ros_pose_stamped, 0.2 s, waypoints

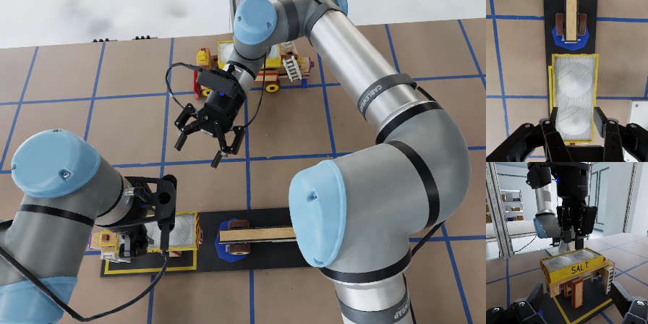R 471 103 202, -85 49 -20, 50 87 1, 88. L 329 187 207, -1 1 -100, -100 -1 1, 54. Camera 197 -27 807, 40 4 -92, -3 -100 -6
right_pose: {position: {x: 0.4713, y: 0.1032, z: 0.2024}, orientation: {x: -0.197, y: -0.750, z: -0.164, w: 0.610}}
right_gripper: {position: 0.0876}
left_pose: {position: {x: 0.3287, y: 0.1874, z: 0.2074}, orientation: {x: 0.711, y: -0.703, z: -0.008, w: 0.000}}
left_gripper: {position: 0.0539}

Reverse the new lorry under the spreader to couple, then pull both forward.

right_pose: {position: {x: 0.4715, y: 0.1031, z: 0.2020}, orientation: {x: -0.198, y: -0.750, z: -0.162, w: 0.610}}
right_gripper: {position: 0.0875}
left_pose: {position: {x: 0.3287, y: 0.1874, z: 0.2234}, orientation: {x: 0.712, y: -0.703, z: -0.002, w: -0.002}}
left_gripper: {position: 0.0542}
